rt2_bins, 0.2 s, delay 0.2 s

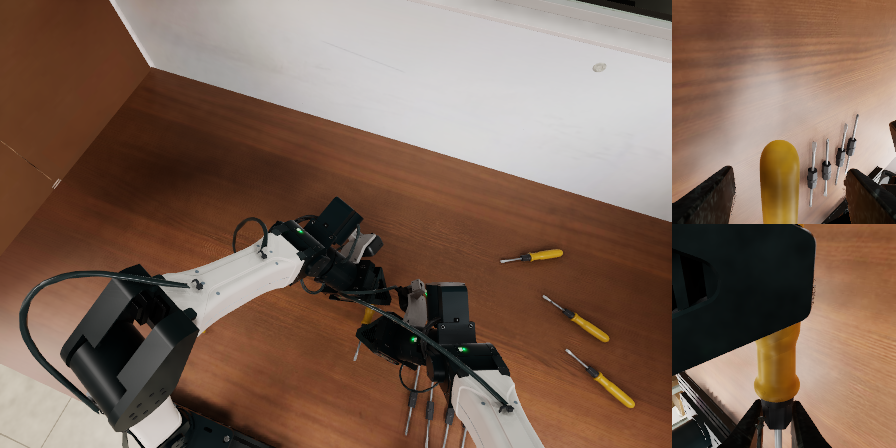R 266 -13 87, -2 70 -71, -1 -71 -70, 13. L 335 -6 88, -1 -70 -71, 3 -71 70, 55. Camera 164 3 771, 38 15 -91, 36 -93 0

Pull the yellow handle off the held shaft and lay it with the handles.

0 128 128 128 128 128 128 255 128 128 128 128 128 128 102
